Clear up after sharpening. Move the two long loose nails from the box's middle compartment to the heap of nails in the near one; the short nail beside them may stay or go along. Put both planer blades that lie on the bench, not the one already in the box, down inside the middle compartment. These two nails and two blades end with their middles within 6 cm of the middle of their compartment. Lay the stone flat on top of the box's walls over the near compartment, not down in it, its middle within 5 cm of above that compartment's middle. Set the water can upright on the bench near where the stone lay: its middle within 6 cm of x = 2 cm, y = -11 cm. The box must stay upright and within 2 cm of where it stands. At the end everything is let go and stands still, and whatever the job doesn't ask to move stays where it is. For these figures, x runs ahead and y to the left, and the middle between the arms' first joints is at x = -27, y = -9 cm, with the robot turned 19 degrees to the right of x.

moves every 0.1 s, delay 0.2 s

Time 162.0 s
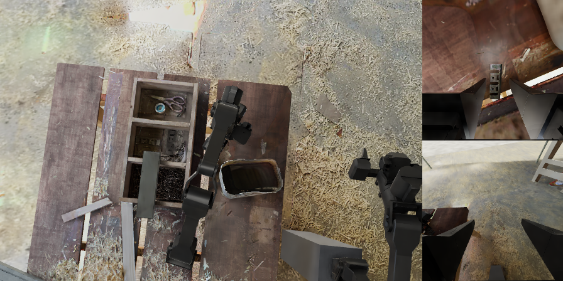C582 R617799287509564577599500489086 L511867309504600496449499414042

L500504501
L500505501
L500506501
L500504501
L500503500
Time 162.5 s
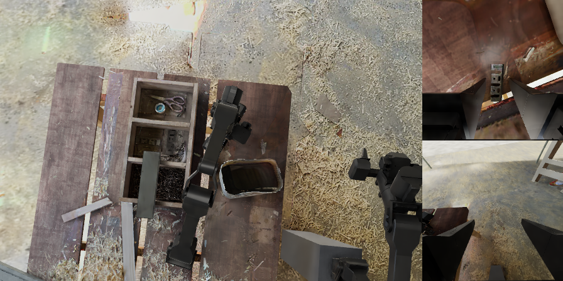C582 R617799287509564577599500489086 L511869310504600496449499414042

L500503501
L499504500
L499504500
L500503500
L500500500
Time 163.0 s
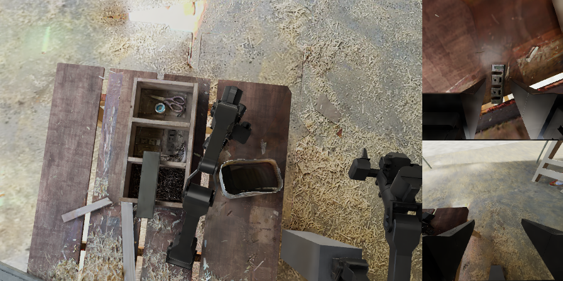C582 R617799287509564577599500489086 L511870310504600496449499414041

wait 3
L499500501500500500495
L500501500500500500495
L499501500500500500495
L500501499500500500495
L501500500500500500495
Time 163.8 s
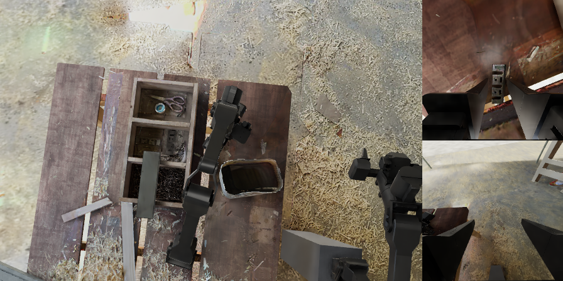C582 R617799287509564577599500489086 L511870310505600496448499414033

L500500500500500500495
L500500500500500500495
L499500499500500500495
L500500500500500500495
L500500500500500500495
